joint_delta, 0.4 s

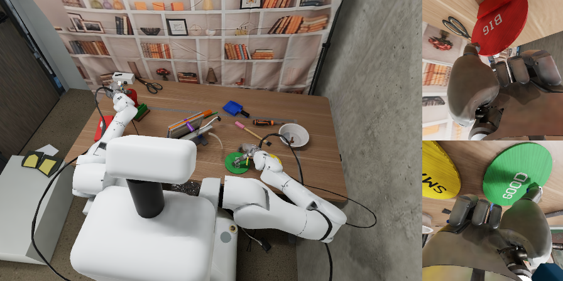R joints -70 -68 -20 -125 -8 -29 10, 444 -216 13, -8 30 -95, -94 28 17, 91, tips -77 -114 230, -75 -223 229, -31 -148 132, -10 -150 128, 9 -157 121. L joints 26 28 18 -76 20 52 10, 748 460 148, 52 -12 -84, 31 95 6, 25, tips -58 152 217, -58 188 218, -28 156 122, -8 158 118, 12 163 109. Camera -287 -155 1106, 61 7 -79, 11 -99 0

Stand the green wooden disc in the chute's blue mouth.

R380481579449503493466502t500500500i500500500r500500500 L507518499455502531478503m500500500
